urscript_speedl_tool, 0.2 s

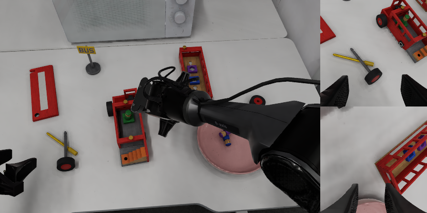R 47 589 377, 20 85 49, 36 -53 77, 30. L -293 515 196, 36 67 65, 92 -15 -36, 59. Camera 693, 0 85 53, 100 0 0

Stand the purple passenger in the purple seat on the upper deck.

speedl(in_tool([-0.087, 0.001, 0.026, 0.09, -0.18, -0.67]), a=5) # right
rq_move(177) # right
speedl(in_tool([0.000, 0.000, 0.000, 0.00, 0.00, 0.00]), a=5) # left
rq_move(102) # left
